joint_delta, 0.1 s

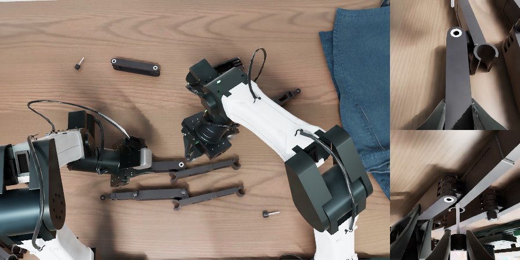R joints 35 118 89 -63 -34 86, 263 42 86, -33 44 -83, -80 -60 0, 13. L joints 5 109 44 -33 53 99, 255 142 25, 1 -81 -59, -100 -2 0, 19. Camera 30 19 907, 34 1 -94, -2 -100 -2

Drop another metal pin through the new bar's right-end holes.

R510495491522468517496 L500500500500500500492
